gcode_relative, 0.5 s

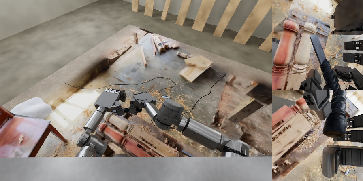R 441 -1 162, -34 24 -91, -89 24 39, 23, tips -61 -81 123, -70 -117 137, -41 -125 130, -6 -90 64. L 452 92 198, -12 -34 -93, 98 11 -17, 73, tips -59 72 136, -73 153 129, -51 179 130, -11 105 32. Base. Camera 61 2 861, 61 0 -79, 0 -100 0

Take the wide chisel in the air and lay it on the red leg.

T1 G91 G1 X0.0 Y0.0 Z0.0 A0.0 B0.0 C0.0 S13.7
T2 G91 G1 X1.0 Y-1.6 Z-2.1 A0.5 B0.5 C-0.3 S74.2
M100 (base) 0.3 0.1 -0.1
